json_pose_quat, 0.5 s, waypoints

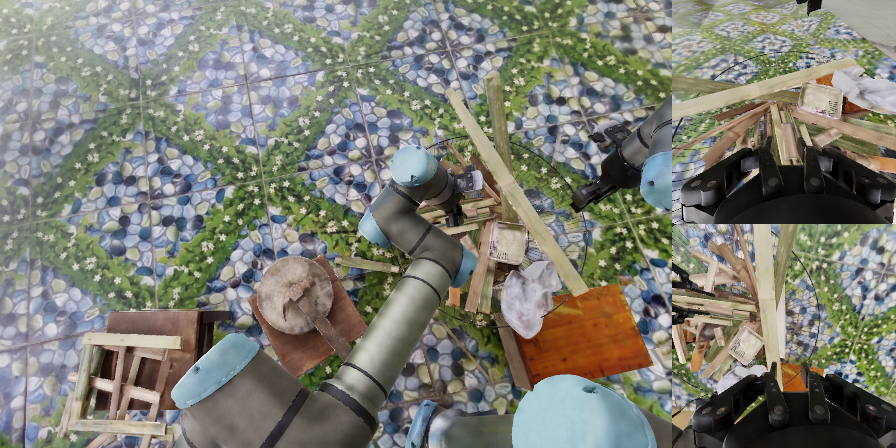R 497 -588 460, -18 -3 -98, 18 -98 0, 42. L 571 -370 343, -10 -56 -82, -99 17 0, 43. Camera 365 -12 1180, 26 -6 -96, -20 -98 0
{"right": {"position": [0.497, -0.588, 0.460], "rotation": [0.009, 0.992, 0.089, -0.091], "gripper": 0.042}, "left": {"position": [0.571, -0.370, 0.343], "rotation": [0.231, 0.614, -0.730, 0.192], "gripper": 0.043}}

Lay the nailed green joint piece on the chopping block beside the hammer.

{"right": {"position": [0.497, -0.589, 0.460], "gripper": 0.041}, "left": {"position": [0.592, -0.264, 0.399], "rotation": [0.269, 0.724, -0.629, 0.086], "gripper": 0.000}}
